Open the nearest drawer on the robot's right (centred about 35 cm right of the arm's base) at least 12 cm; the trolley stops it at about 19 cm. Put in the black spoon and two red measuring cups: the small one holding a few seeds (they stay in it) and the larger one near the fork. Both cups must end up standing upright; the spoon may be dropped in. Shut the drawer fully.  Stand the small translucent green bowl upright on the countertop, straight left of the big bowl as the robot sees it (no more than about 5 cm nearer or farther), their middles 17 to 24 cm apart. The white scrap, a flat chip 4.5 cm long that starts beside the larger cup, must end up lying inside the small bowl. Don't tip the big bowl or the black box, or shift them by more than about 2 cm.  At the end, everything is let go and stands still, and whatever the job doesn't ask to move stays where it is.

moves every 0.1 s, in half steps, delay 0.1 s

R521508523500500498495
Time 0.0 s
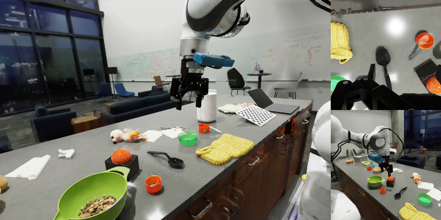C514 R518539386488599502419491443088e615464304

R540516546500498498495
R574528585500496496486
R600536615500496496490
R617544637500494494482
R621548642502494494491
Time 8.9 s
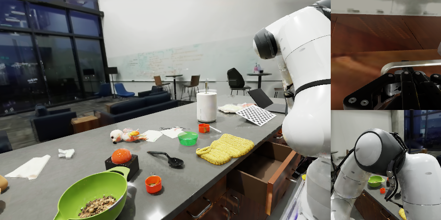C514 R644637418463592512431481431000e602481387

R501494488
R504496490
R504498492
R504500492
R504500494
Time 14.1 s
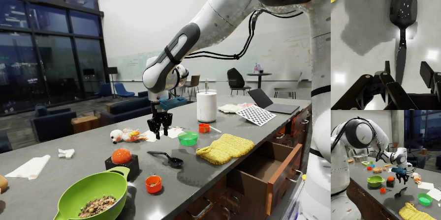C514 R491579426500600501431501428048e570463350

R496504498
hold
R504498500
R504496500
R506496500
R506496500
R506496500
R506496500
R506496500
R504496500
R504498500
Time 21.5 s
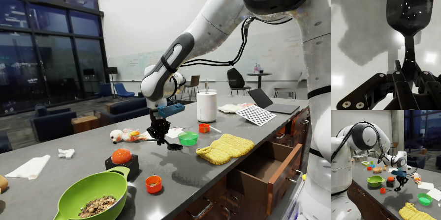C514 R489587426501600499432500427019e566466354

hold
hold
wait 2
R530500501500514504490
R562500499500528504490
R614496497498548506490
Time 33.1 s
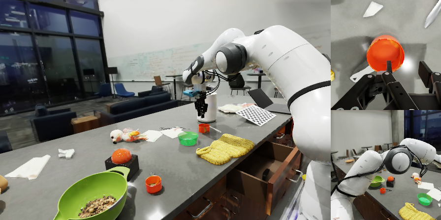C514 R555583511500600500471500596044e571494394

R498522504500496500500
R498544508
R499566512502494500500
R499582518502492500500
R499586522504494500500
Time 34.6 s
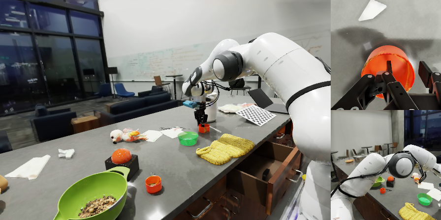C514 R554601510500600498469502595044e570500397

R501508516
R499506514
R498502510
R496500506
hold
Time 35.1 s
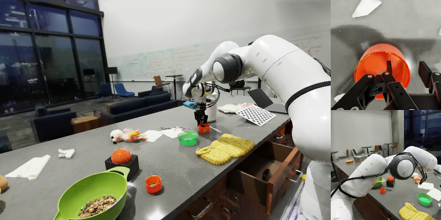C514 R554602513500600500468500595044e570502398

hold
R500498496
R502498494
R502498494
R502498494
R502498494
R502498494
R502498494
R502498494
R502498494
R502498496
R502498496
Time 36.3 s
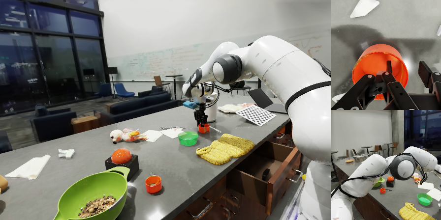C514 R554602513500600500468500595044e570502399

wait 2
R500498498500502500460
R500498498500502500460
R500498498500502500460
R500498498500502500469
R500498498500502500479
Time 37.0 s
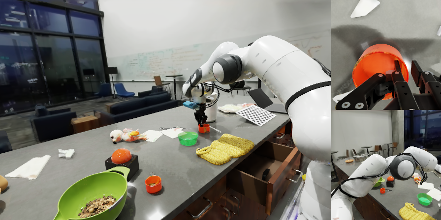C514 R554602513500600500468500595017e570502399

R500498498500502500488
R500502498500500500494
R500506498500500500495
R500506498500500500495
R500506498
R500506498
R500506498
R500506498
R500480500
R500456500
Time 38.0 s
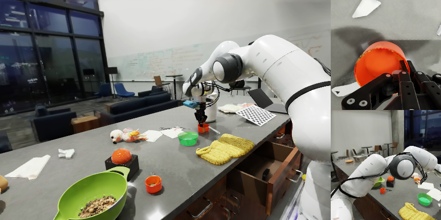C514 R554601512500600499468500595005e570501398

R500424500
R500396500
R502398502
R504410504
R506442506
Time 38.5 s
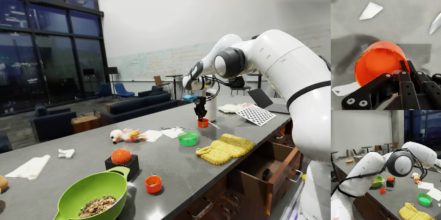C514 R553590512498600499468500595005e571497396

R506468508
R506484510502500494495
R509490512502500494495
R509490512502500494495
R507490512502500494495
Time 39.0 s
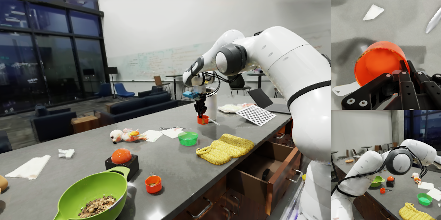C514 R554586511497600499468500595005e572495395

R504492510
R500496508
R498502508
R500504506
R500506504
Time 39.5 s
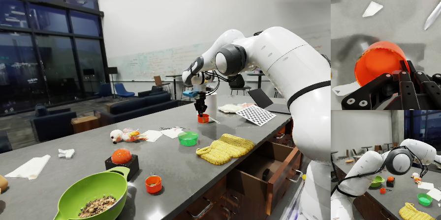C514 R554584512500600500468500595005e571495395

R502504502
hold
hold
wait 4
R513494471500486500495
R527490445500474500495
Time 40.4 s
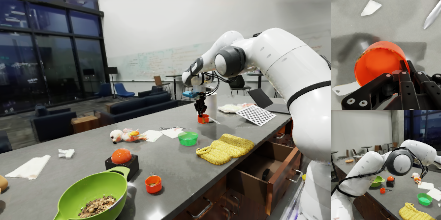C514 R554585513500600500468500595005e572495395

R551482399500450502495
R567474361500434502495
R580468330500422504495
R585466308500414506495
R591470301500410506495
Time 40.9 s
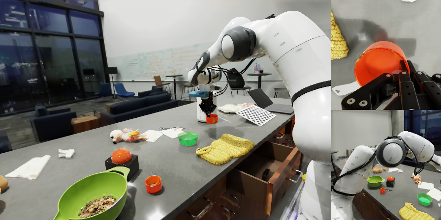C514 R566583500503600499441503580005e576483385

R597476301500408508495
R605482309502406508495
R612488320504406508495
R622494336506406508495
R629498350506406506495
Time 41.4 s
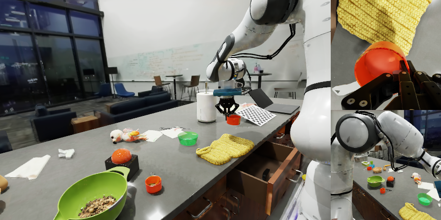C514 R587579471502600497407503538005e587465363

R638502369506406506495
R641508385506408506495
R641518399508410506495
R638526409508412506495
R605560429508430504495
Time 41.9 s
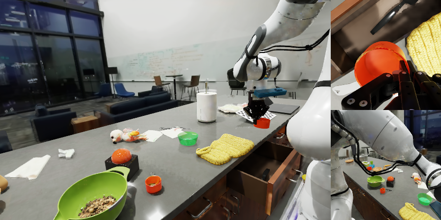C514 R616580450501600496401500484005e597459348

R570590449508446502495
R529614471508464502495
R503630488506476502495
R494636498504486500495
R496638504504490500495
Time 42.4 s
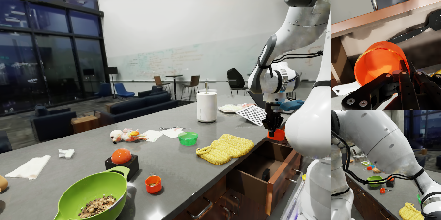C514 R629596441500600498408499460005e598461352

R500636510504484500495
R509632514506476500495
R523610519506462498495
R537590524504452498495
R542572532504446500495
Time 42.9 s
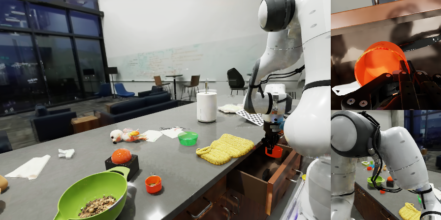C514 R629619441500600497414499449005e596468370

R544564536506442502495
R542560536506442502495
R540562534506440502495
R538564532506442502495
R536566532506442502495
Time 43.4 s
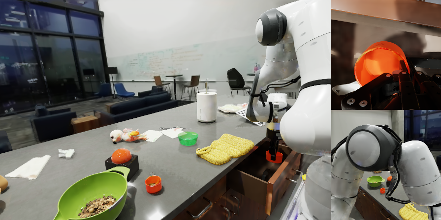C514 R636630445500600497436497423005e601476381

R529564529506454500495
R521564523506466500495
R511556518506478500495
R505550514506486500495
R503532512508490500495
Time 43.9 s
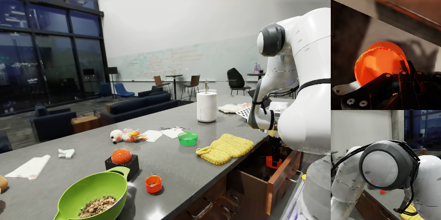C514 R640640447499600497454497411005e606484388

R502516510506492500495
R500514504504494500495
R500514502504494500495
R500514500504494500495
R500514500504494500495
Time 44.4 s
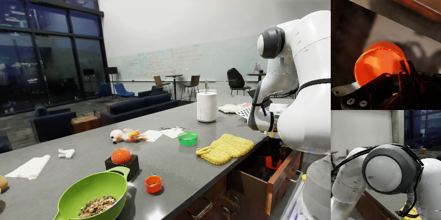C514 R641643449500600498455498411005e608486390

R498514498
R498514498
R498512496
R498512496502496500538
R498512496502496500538
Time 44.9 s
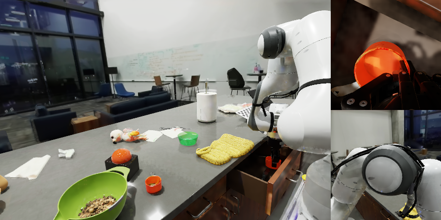C514 R641643449500600499456499410005e608486390

R498512496502496500536
R500504500504498500527
R502496504504500500517
R502490504502500500508
R500490502
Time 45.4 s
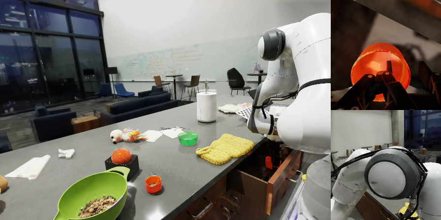C514 R641646449500600499458499409043e609487391

R498490502
R498490500
R498490500
R498492498
R496494496
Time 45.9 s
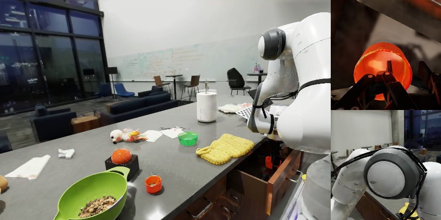C514 R641645449500600500458500409043e609487391

R496498494
R496476494
R498454494
R498426494
R502406492
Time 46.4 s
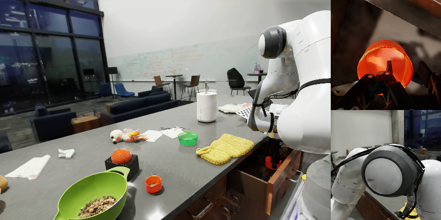C514 R641642450500600501457501410043e608485389

R501374488
R503350482
R501328478
R499318474
R464330458
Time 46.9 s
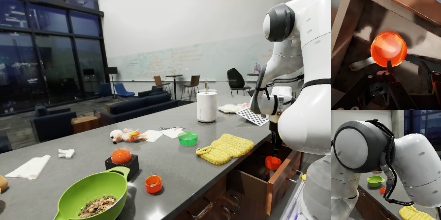C514 R642618451499600501459500409043e604472375

R431348441498502496500
R388388419498500496500
R357420407498498496500
R343444397498496496500
R339454396498496496500
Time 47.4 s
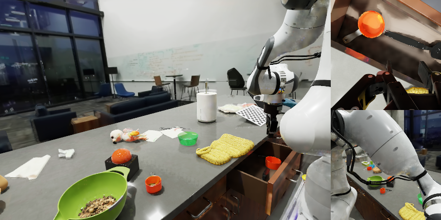C514 R625594443499600500462500407043e599460350

R341460397500496496500
R343462399500496496500
R347464401
R349466403502498494500
R347470407502498494500
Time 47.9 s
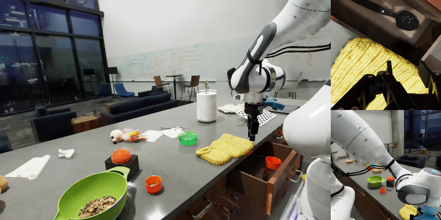C514 R593588425498600499468498405043e596457327

R346472409504498496500
R344474409504498498500
R344476411502498498500
R344478413502498498500
R342478415502500498500
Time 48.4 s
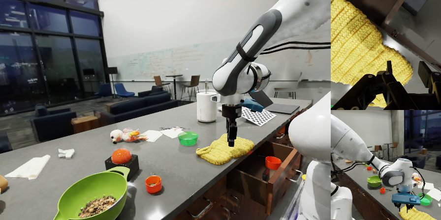C514 R561584408499600499475499403043e597459312

R340480418502500498500
R340482418500500498500
R336480420500498498500
R330478424498498498500
R324480424498498498500
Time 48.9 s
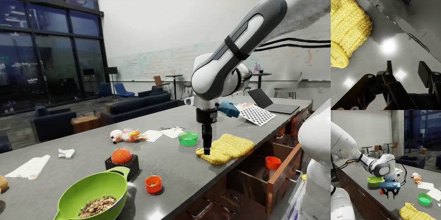C514 R532582391499600501480501402043e598460308

R320484424496498498500
R318488423494498498500
R314490423494498498500
R322500428492500496500
R331508434494500496500
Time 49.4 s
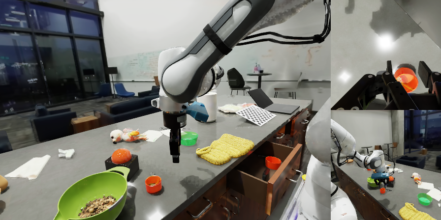C514 R502578375498600503486502401043e592459314

R374526458494502494500
R411540478494504496500
R446536497496504496500
R462524508
R470512509
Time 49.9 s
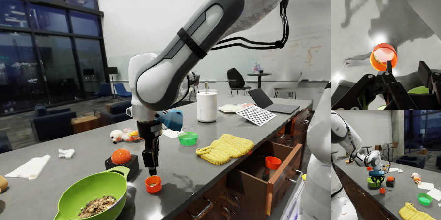C514 R486582366501600499489499401043e581458325

R473502511502506502500
R475498511504506502500
R477498511504506502500
R480502509502506502500
R486504505
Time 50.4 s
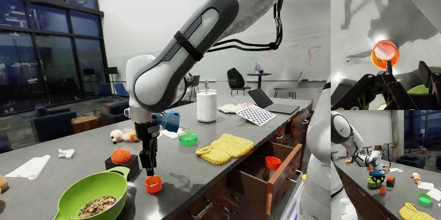C514 R483582367500600500488500401043e580458327

R492504500
R496502500
hold
hold
hold
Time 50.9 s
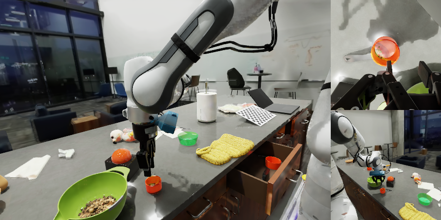C514 R482583367500600500486500401043e578459329

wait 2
R504498500
R504498500
R504498500
R504498500
R504498500
R504498500
R504498500
R504500500
R504500500
R504502500
R504502500
R506526500
R506550502
R504570504
R500584504
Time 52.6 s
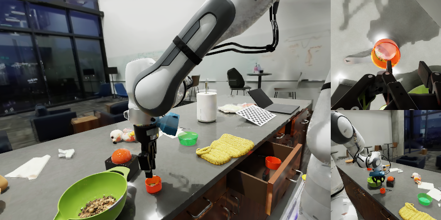C514 R483585367500600500486500401043e578459330

R494588502
R490584500
R488574499
R488564499
R488544501
